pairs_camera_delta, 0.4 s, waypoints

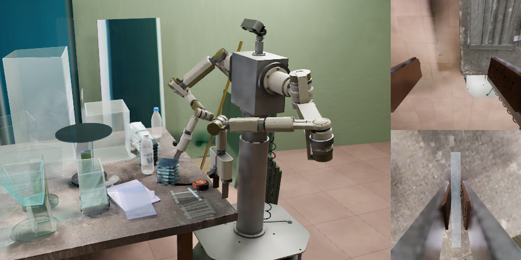R -108 160 2169, -40 85 35, 6 -35 93, 11. L 103 249 1574, 1 94 35, -34 -32 88, 84. Camera 913, 0 -94 -34

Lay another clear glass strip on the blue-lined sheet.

R: position x=+1 y=-43 z=-81 rotation rx=-0.9 ry=-2.5 rz=-0.9 grip=-11 | L: position x=+0 y=-1 z=+2
